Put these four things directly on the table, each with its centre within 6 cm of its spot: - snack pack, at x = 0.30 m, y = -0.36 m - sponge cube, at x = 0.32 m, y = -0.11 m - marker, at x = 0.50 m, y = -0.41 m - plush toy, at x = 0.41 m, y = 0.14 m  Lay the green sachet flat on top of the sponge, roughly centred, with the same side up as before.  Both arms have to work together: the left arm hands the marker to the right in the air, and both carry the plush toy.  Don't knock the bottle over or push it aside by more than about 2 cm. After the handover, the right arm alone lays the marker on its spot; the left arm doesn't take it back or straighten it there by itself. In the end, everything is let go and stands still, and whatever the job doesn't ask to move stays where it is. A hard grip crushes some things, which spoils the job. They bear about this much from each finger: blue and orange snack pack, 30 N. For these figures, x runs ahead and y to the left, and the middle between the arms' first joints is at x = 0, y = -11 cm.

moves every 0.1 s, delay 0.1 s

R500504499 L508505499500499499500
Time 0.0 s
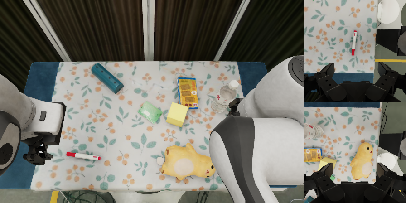C566 R557644293501600500502500400085e557561174 L432647289498600497502497400085e433561173

R500507498500500501500 L516510498501499498500
R500517495500501504500 L535521496502498495500
R500524494501501506500 L547529494502496493500
R500534491501502507500 L556535493502496492500
R499538490501502507500 L557535494502496492500
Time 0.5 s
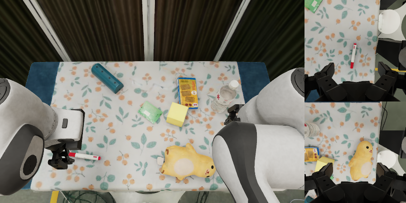C566 R557652291496600500500500400085e558561173 L447656287505600499505498400085e431561173

R498541489500502508500 L557535494502495491500
R499540490501502508500 L557535494502495491500
R499541491501502508500 L557536494502496491500
R499541491501502508500 L558536494502496491500
R499541490500501508500 L558536494502496491500
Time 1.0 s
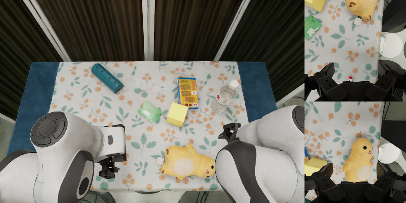C566 R557672285483598501496501400085e561560176 L476674283521598503513500401085e430557184

R499540491500501508500 L557535494502495491500
R499534493500502507500 L555534494501496492500
R499529494500502506500 L553533495501496492500
R499518497500501504500 L540523498501497494500
R500512498 L526515499501498495500
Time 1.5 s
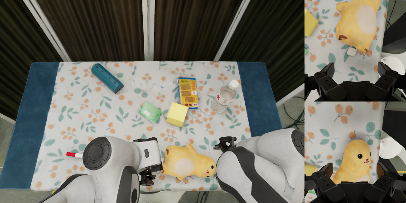C566 R557690280471596501493499400085e565556187 L503692279534594507520500402085e438553209

R500504500 L509504501
L502501501
hold
hold
hold
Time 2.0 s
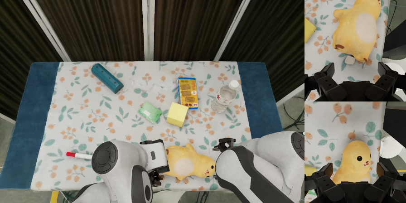C566 R557692280470595502493500400085e565556190 L507694280537593508521500402085e443554215

hold
hold
R497511499500500501500 L504509500
R493521499 L509518501
R490534501 L514531503
R487539502 L516537504
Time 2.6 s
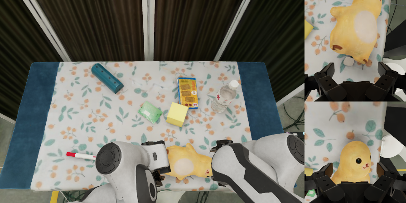C566 R555697279469595501493499400085e563554198 L509699279537593507521499402085e447555219

R489530503 L515527504
R493520503 L514513504
R497507504 L510500503
R498504502 L505501500
R499503500500500500460 L505502499
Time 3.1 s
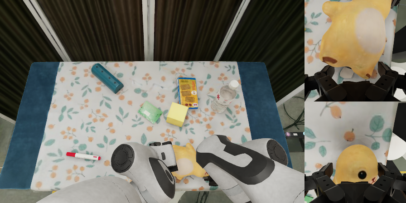C566 R551708280469595502493500400085e561553218 L515708281537593508521500402085e458560230

R499503501500500500460 L505501500
R500502500500500500460 L507499500500501500488
R499502500500500500460 L510499500500501500488
R499501500500499500460 L509500499500500500491
R497501499500499500460 L509501497
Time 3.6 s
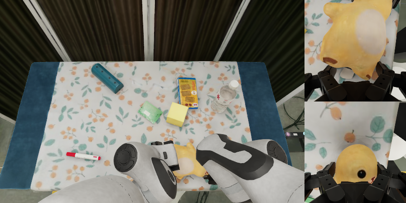C566 R552709280469595503492500400074e561554219 L516708282536593509521501402077e459561231

R496501499 L508501497
R496501499 L508500497
R496501499 L508500497
R496501499 L508500497
R496501499 L508500497
R496501499 L508500497
R496492499 L508491497
R496483499 L507482497
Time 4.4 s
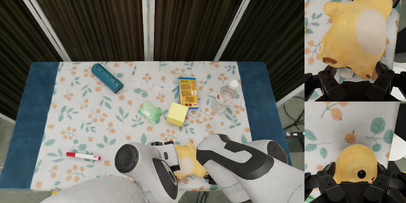C566 R552709280470595503492501400074e561554217 L516708282535593509522501402076e458560230

R482471503 L494470502499503499490
R468467506499501502490 L480465506499504499490
R447476513499502501490 L459475515498505499490
R436486517499503500490 L449486519499506499490
R429496520499503500490 L442496523499506499490
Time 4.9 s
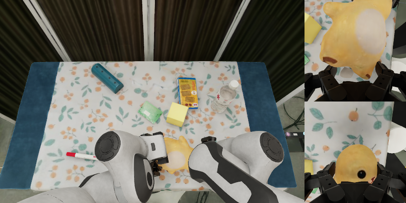C566 R539697284469595504488501401074e561553204 L503697288536593507518501402075e445555221

R430498520499503501490 L443497524499506499490
R432499520499504501490 L445496524500506499490
R432498520500504501490 L445496524500507499490
R430499520500504500490 L444497524500507499490
R431499520500504501490 L445497525499507499490
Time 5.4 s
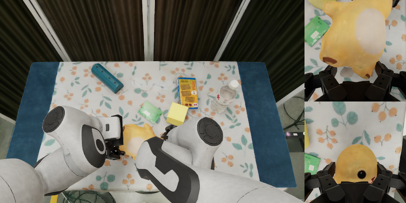C566 R506696294470595506480500402074e551554219 L471696300536593504510501401074e436554221

R431499521499503500490 L446498525499506499490
R432499521499503500490 L446497524499506499490
R431498521500503500490 L445497525499506499514
R431499520500504500490 L446498525500507499500
R434506520500504500490 L449505524499507498500
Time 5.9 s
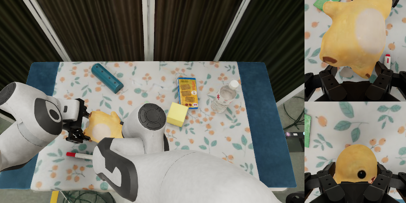C566 R473696305470595508472500404074e538559233 L438695314536593501502500400078e432556230

R437513519500504500490 L451511524499505498491
R456522514 L469520517499504499488
R473525509 L486525510500503499491
R491520504 L504521502
R494513502 L507514501
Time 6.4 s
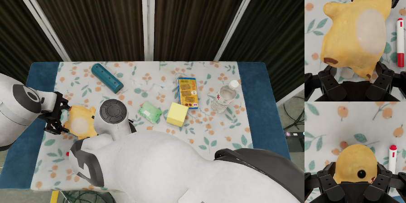C566 R453706311471595509467499406074e525569245 L418704322535593498496499400076e430562246

R493504502 L506505500
R494502501 L507503500
R494500501 L501502500500501498510
R494500501 L496502500500501498510
R495500501500500500514 L497502500500501498508
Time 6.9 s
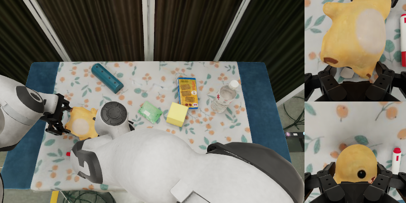C566 R452708312471595510468500405074e524571247 L417708322536593498495500400081e430564249

R498502500500501500511
R500501501500500500511 L502500501
R500500501500500500505 L502499501
hold
hold
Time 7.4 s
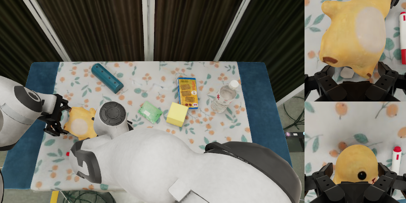C566 R451709312471595509468499405085e524571247 L416708322537593497494499400085e429564250

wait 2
R499492501 L501496500
R500484500 L500493500
R506469501 L498484500
R513460502500500498500 L496478498
R533465507499500496500 L496472493
R547476510498500494500 L497472488
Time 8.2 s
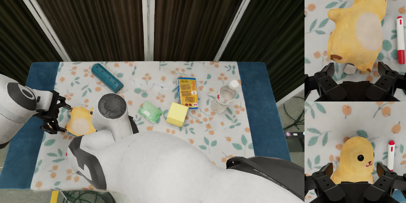C566 R454696313471595509467499405085e529565241 L416701323538593498494500400085e429562245

R559493514498500493500 L500478480500501501500
R560499515498499493500 L502483475500502502500
R558502514498499493500 L506493466
R559502515498499493500 L508497462500502502500
R559501515498499493500 L509503459500502502489
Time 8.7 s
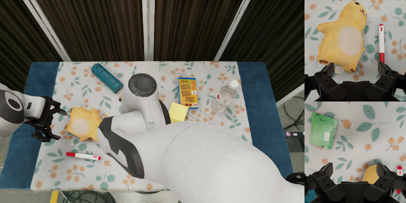C566 R483693320483598505468499405085e539560237 L417692311537593497492500400085e427556229

R560501515498500493500 L509506460500502502489
R559501515498500493500 L508510465500502502482
R559502514498499493500 L507513468501502502490
R555502513498499494500 L505515480501501501481
R552501514498500494500 L503516487500500501489
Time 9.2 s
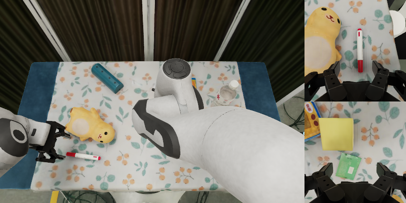C566 R514693328494600501468500405085e545559239 L422696293534594496488500401063e426554217

R536501510499500496500 L500514497500500501479
R523502507499499497500 L500511501500501501488
R507502502 L501505501501500500490
R502501501
hold
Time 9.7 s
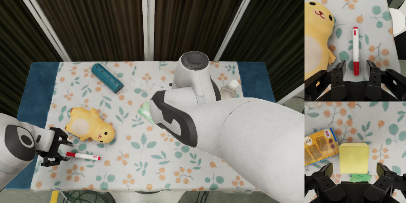C566 R528694332500600500468499405085e547560241 L422701291534594496488500401042e426554220

hold
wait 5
R501509500 L504508500
R501519501500501500500 L508516499
R500532501 L511528499
R499537501 L512532500
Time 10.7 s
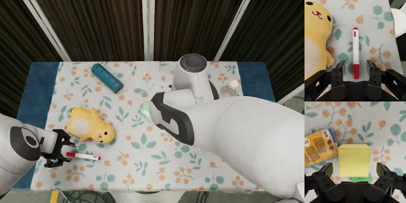C566 R528699332500600499468499405085e546561243 L424705290534594496488500401042e427555224

R499527501 L509525501
R500516502 L506516502
R500505502 L502506502
R500504501 L501504501
R500504500500500500460 L501504500499500500460
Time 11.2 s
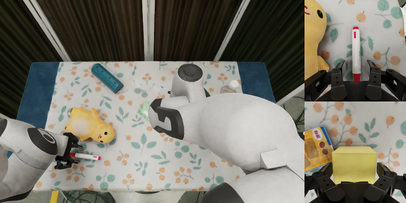C566 R528709332500600499468499405085e543566250 L428714290534594496488500401042e431558236

R500503500500500500460 L500503501500500500460
R499501501501500500460 L500502501500500500461
R499500501501500500460 L500501501500500500470
R500500501500500500460 L500501500499500500480
R501500500500500500460 L500501500499500500484
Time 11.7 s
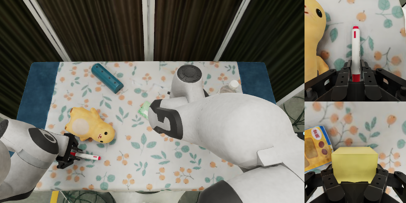C566 R528710332500600500468500405065e542566251 L428715290534594496488500401016e431558237

R501500500500500500460 L500501500499500500484
R501500500500500500460 L500501500500500500484
hold
R501492499 L500496500
R500483499 L500492500
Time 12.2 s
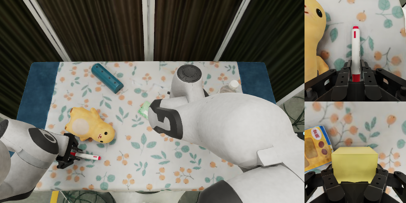C566 R528710332501600500468500405064e543565250 L428715290534594497489500401016e431558236

R492471488 L503479501
R485466477 L505470501
R472476459 L515463505499499499490
R465487450 L523463507499498500490
R460498444 L532468510499497500490
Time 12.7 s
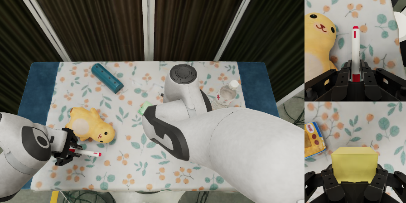C566 R520698321501600499468499405064e546559238 L432702292534594497490501401016e428554222

R460499446 L536471511499496501490
R464505450 L537475511499497500490
R466512452 L536475513499497501490
R477522468 L537474514499496500490
R487526483 L537475513499496501490
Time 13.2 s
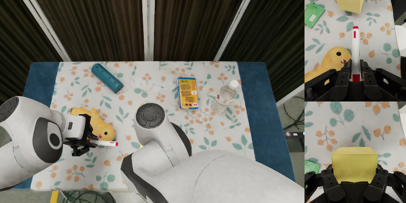C566 R500701295501600499468499405064e545556228 L451688298534594499496501400016e429553209

R499522499 L532478511499497500490
R500516501 L527482509499498500490
R499506500 L516488506
R499504500 L511492504500499500490
R500503500500501501521 L503497501
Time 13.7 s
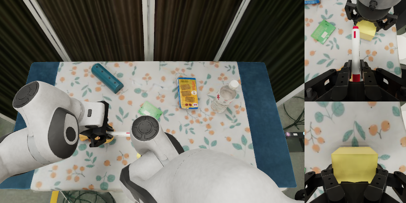C566 R498709292501600499468500405064e540559233 L465678303535594500500500400016e430553207

R500502501500501501521
R500501501500500500521
R500500500500499500513
hold
hold
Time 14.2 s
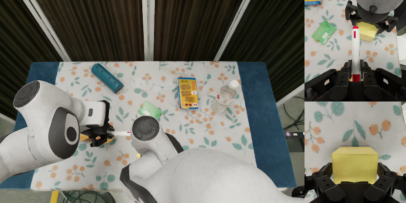C566 R498710293501600500467500405085e540559233 L465678303535594500500500400016e430553206

hold
R500492500 L503500501
R500484500 L506500502500499501490
R502462503500499502500 L513500506
R505448506500497504500 L519501508
R511444513500493508500 L527501511
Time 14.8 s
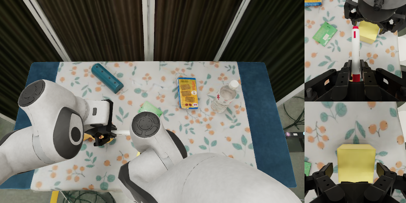C566 R498700294499600500469500405085e545556228 L469678304534594501501500400016e431553208

R514450518500490511500 L532501513
R517461525501488513486 L535501514
R517463528501486514486 L534501515
R515466527502487514476 L528501512
R514467525502488514485 L523500510
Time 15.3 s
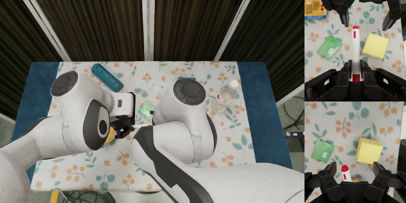C566 R506677306478598500489498401071e559553214 L485678310534594501501500400016e436553216

R509477517502491510472 L514501506
R505486510501494507480 L509501505
R501496503501497503489 L504501502
L502500501
hold
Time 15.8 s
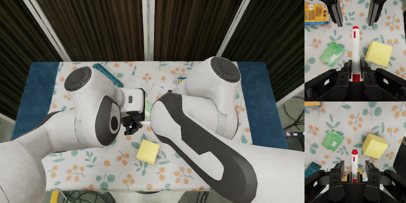C566 R510668312466594500501500400042e562553214 L490678313534594501501500400016e438554220

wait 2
R494508500
R487516500
R485524500
R487526502
R493516502
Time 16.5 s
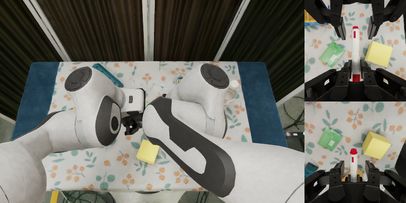C566 R505675312466594500501500400042e559553217 L490678313534594501501500400016e438554220

R496508501
R498502501500500500460
R499502501500500500460
R499502500500500500462
R499501501500500500472
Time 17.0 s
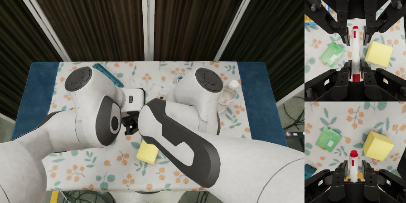C566 R504679312466594500501500400024e557554220 L490678313534594501501500400016e438554220

R499500500500500500481
R499500500500500500484
R499500499500500500484
R499500499499500500484 L500499500500500500534
L499499500500500500534
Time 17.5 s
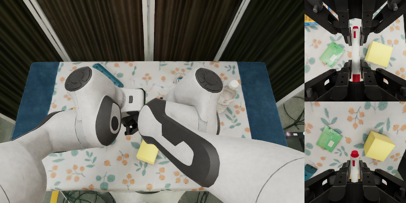C566 R504679312466594500501500400017e557554221 L490678313534594501501500400016e438554220

R506503500499502500490 L497495500500500500533
R515505503500504500490 L496493499499500500525
R534511505500508500490 L491486499499501500516
R547515506500511500490 L488482500500502501508
R556518507501513500490 L489486503501504503500
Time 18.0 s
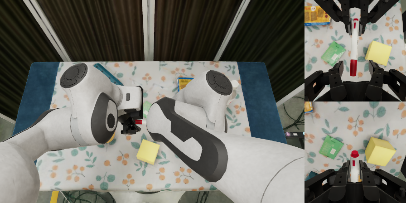C566 R513682314466594502492499400017e557554221 L488674313534594501501500400050e437554219

R556518507501513500490 L494493504501506504500
R554519508500513500490 L501505510502508505507
R555520509500514500490 L504511514502510506506
R555519509500514500490 L508518517503512507509
R554519509500513500490 L511521519503514508505
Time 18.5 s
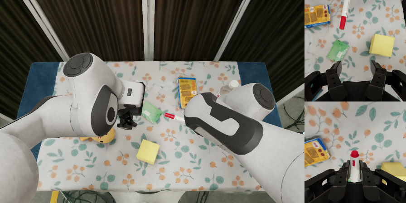C566 R543691317468594511467500406017e559555225 L488674318527596500487504401057e438554222

R554519509500513500490 L512522520503514508511
R554520511500513500490 L511521520503514508506
R550526509500512500490 L510520520502514508511
R546530509500512500490 L510520519502514508505
R530533507500508500490 L511521519501514508511
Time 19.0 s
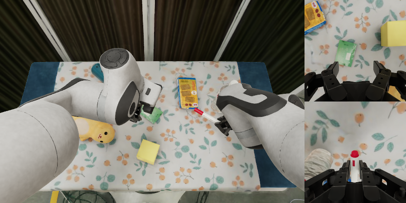C566 R571702321472594519445500417017e557558238 L493685328514599500461506408071e445559237

R515532505500503500490 L511521519501514508506
R501522504 L509522518500513507509
R500515503 L509523518500512507500
R500507502 L505524512500508505506
R500505502 L503524507500505503500
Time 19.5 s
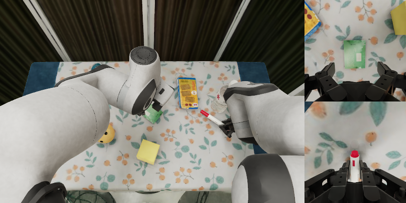C566 R577714322473594520440500420017e554565252 L499697337502600500440501420083e452567250

R500504501500500500526 L500517502
R500503502500500500526 L498511501
R500502501500500500524 L499503500
R500502501500500500516
R500501501500500500507
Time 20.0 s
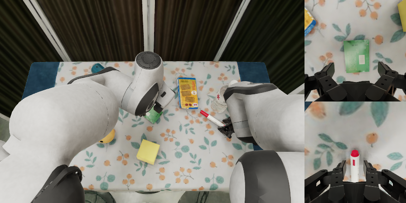C566 R577715322473594520440500420038e554566253 L500704339501600500438500422085e455571255

hold
hold
hold
hold
L499509499500498501500
L499518499500497501500
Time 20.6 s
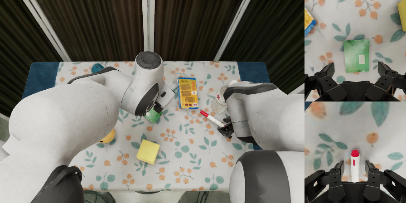C566 R577716323473594520440500420042e554566253 L499704338500600500438500422085e455572256

L499531500
L500537501
L500528502
L501518502
L500506502
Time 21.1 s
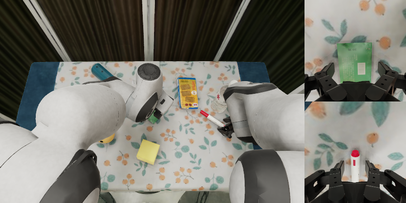C566 R577716323473594520440500420042e554566253 L499718338500600500440499420085e458577261

L500504501
L500504501500499500493
L500503501500499500493
L500502502500500500489
L500502502501500500494
